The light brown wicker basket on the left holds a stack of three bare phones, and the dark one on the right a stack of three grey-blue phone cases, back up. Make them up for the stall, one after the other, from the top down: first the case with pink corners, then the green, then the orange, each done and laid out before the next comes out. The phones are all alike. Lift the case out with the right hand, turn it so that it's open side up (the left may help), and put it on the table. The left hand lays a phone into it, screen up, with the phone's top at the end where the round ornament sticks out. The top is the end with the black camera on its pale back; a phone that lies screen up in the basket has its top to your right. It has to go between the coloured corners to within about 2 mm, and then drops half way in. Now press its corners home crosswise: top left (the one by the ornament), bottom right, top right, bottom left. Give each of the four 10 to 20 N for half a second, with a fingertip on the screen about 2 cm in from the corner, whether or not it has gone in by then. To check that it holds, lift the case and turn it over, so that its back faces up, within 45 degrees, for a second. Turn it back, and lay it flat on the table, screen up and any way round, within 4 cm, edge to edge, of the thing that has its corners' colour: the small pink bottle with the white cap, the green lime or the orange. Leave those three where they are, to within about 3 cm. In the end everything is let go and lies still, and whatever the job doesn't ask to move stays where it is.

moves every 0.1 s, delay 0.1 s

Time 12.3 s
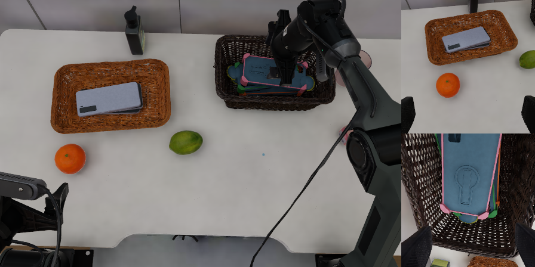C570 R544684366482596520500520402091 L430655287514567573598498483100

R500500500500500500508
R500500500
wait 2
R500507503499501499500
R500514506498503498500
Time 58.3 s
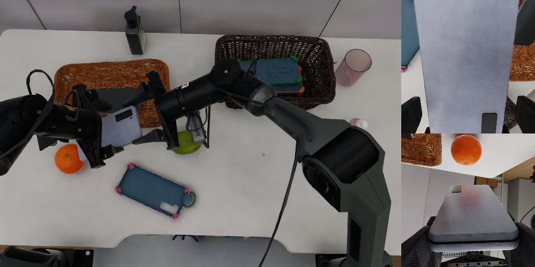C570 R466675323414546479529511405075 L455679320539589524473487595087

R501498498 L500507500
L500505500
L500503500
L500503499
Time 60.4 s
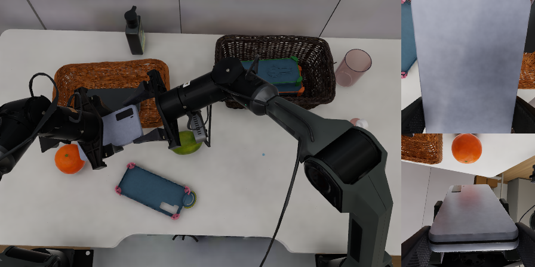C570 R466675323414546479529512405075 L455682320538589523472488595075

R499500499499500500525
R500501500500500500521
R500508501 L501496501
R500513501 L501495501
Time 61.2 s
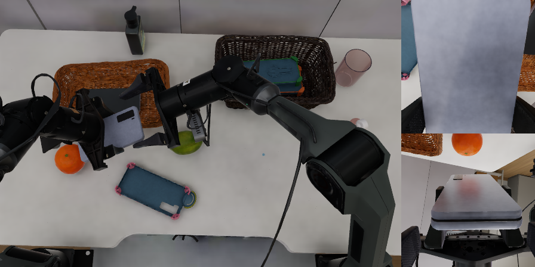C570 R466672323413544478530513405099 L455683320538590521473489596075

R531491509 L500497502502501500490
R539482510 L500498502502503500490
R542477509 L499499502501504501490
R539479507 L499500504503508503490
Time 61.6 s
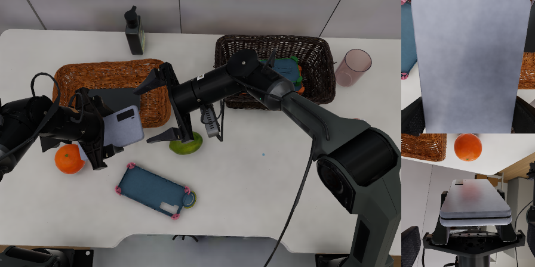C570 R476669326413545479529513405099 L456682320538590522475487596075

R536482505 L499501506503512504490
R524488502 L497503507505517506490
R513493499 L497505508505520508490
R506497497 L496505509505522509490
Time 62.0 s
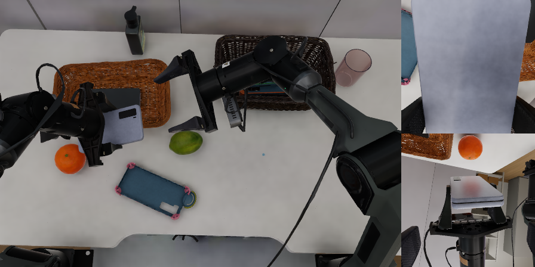C570 R484665328413545480529513405099 L456682322538590521491481598075

R504497497 L496505510506523509490
R504497498 L496506509506523509490
R504497497 L496506509505523509490
R503498498 L495506509505523508490
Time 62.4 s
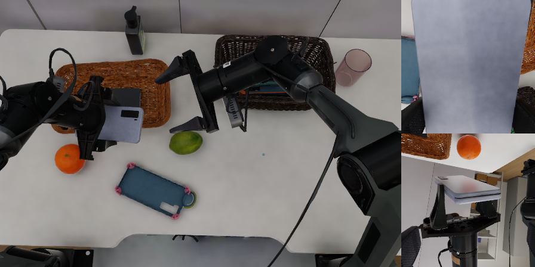C570 R484664327413545479530513405099 L455682326535592519517474595075

R502499499 L495506509505524508490
L495506509505524508490
L495506509505524508490
L495507510505523508490
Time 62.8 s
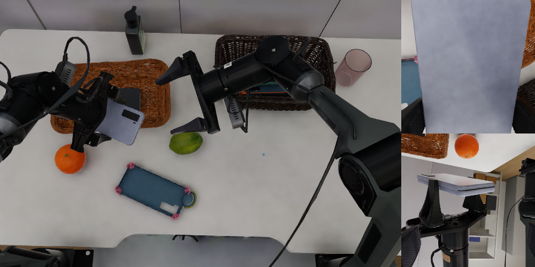C570 R484664327413545478530512405099 L454683329532593516543470585075

L495507510505523508490
L494507510505524508490
L494506509504524508490
L494506509504524508490
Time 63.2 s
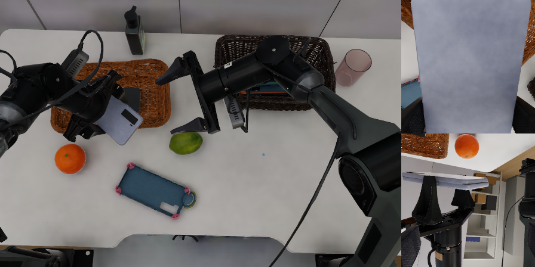C570 R484664327413545479530512405099 L454684332529595514566470569075

L494507509504524508490
L494507509504524508490
L494507509504524508490
L494507509504524507490
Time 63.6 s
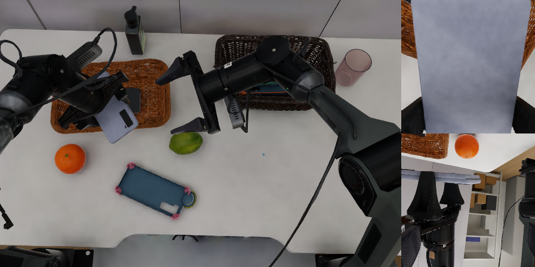C570 R484664327413545478530512405099 L452686335525596512584472547075

L494507509504524507490
L494508510503524507490
L493508510503524507490
L493508509503525507490
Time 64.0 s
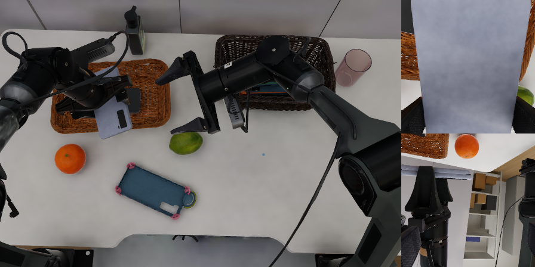C570 R484664327413545478530512405099 L452687338522597510595477522075

L493507509503525507490
L493507509502525507490
L493507509502524507490
L493508509502524507490
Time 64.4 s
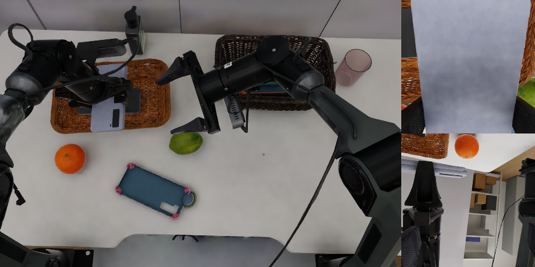C570 R484664327413545479530512405099 L450689342518598508598483494075

L492508508502524507490
L493508508502525506490
L493508508501525506490
L492508508501525506490
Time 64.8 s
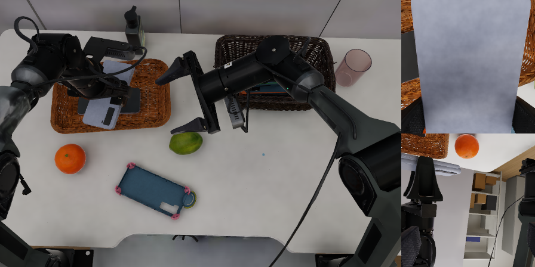C570 R484664327413545479530512405099 L449690345514599507594489467075

L492508508501525506490
L492509508501525506490
L492509508500524506490
L492509508500524506490
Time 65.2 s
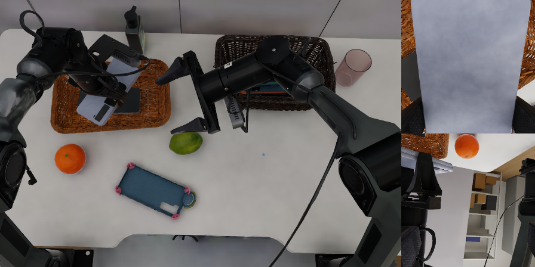C570 R484664327413545479530512405099 L448692348510599506582495443075

L491509507500525506490
L491509506500525506490
L491509507499525506490
L491508507499525506490
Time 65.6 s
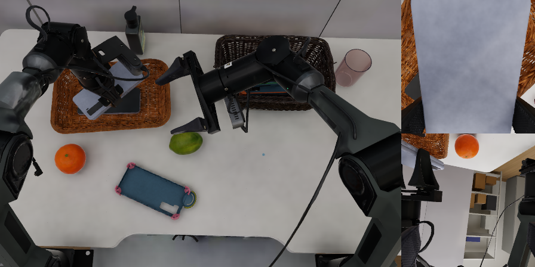C570 R484664327413545479530512405099 L446695351506600505563500423075

L491509507499525505490
L491509506498525505490
L491509506498524505490
L491515505497522505490
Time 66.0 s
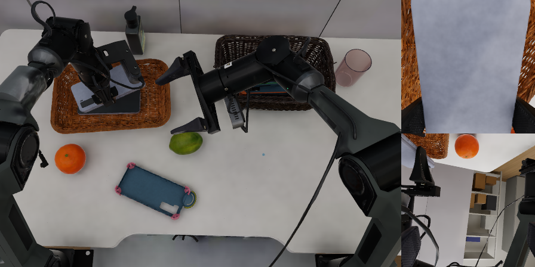C570 R484664327413545479530512405099 L445697354503600504540502408075

L491522504497520505490
L493530502497514504490
L494534502497509503490
L496532502498506502490
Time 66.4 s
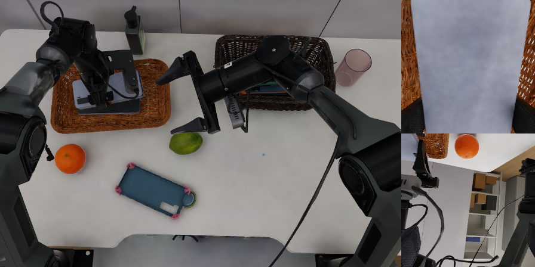C570 R484664327413545479530512405099 L443704355499600500523500403075

L496523500498504501490
L496520499498502501490
L497518498
L497519498
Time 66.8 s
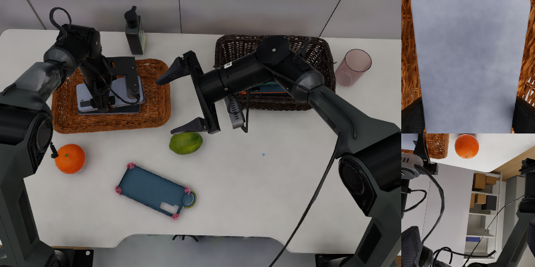C570 R484664327413545479530512405099 L443710356499600499520499402075

L496518498
L496516498
L497515497
L496511497
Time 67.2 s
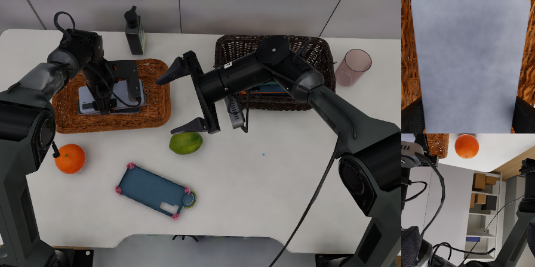C570 R484664327413545479530512405099 L443714356499600499520499402075

L496511497
L496512497
L496512497
L496510497
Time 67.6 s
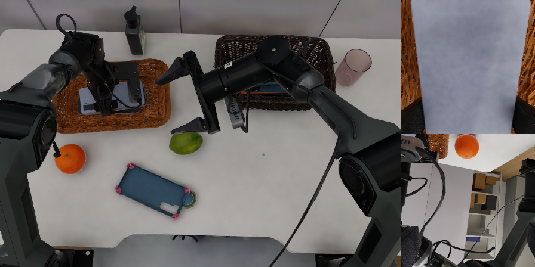C570 R484664327413545479530512405099 L443716356499600499520499402075

L496507496
L496506497
L496505497
L496505497
L497505497
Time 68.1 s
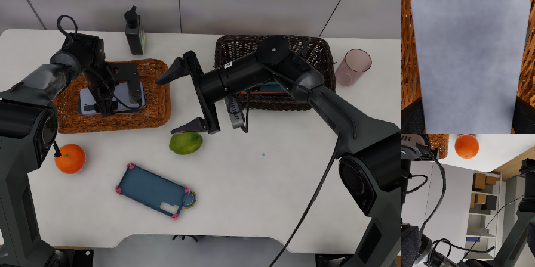C570 R484664327413545479530512405099 L443717356499600499520499402075

L498504497
L498503497
L498503498
L499502498
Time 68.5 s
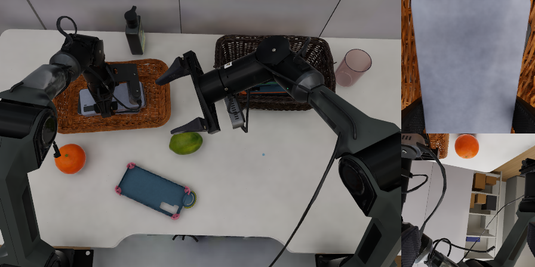C570 R484664327413545478530512405099 L443717356499600499520499402075

L499502498
L499502498
L499502498
L499502498
L499502498
L499501499
L499501499
hold
L500501499499501500514
L500501499499501500514
L500501500500500500511
hold
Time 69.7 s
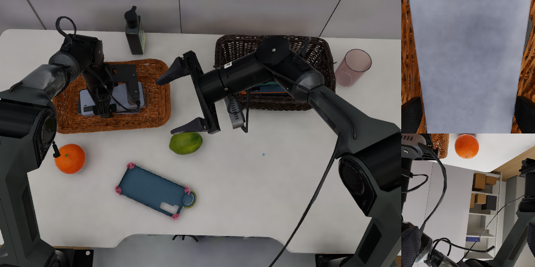C570 R484664327413545478530512405099 L442718356498600499519499402087

L503500500
L503499501
L502499501
L502495501
L502491501
L502491501
L502492501
L502492501
L502493502
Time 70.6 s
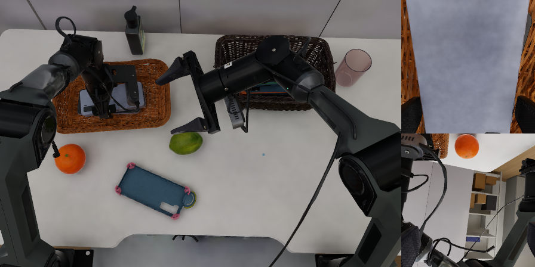C570 R484664327413545478530512405099 L442717355498600498519499402087

L502493502
L501494501
L501496500
hold
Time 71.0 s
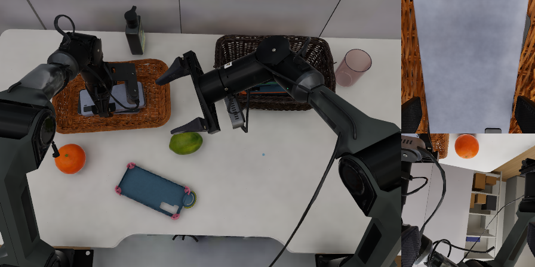C570 R484664327413545478530512405099 L442716356498600499520499402087

hold
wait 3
L500499500
L500499500500500500460
L500499500500500500460
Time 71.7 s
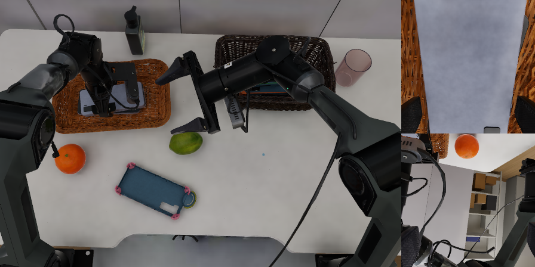C570 R484664327413545478530512405099 L442715356498600499520499402075

L500500500500500500460
L500500500500500500460
L500500501500500500460
L500496501
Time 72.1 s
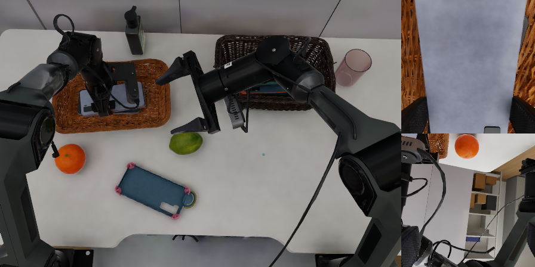C570 R484664327413545478530512405099 L442715356498600499520499402075

L500492501
L500480501
L501469501502500499490
L501460501504497499490
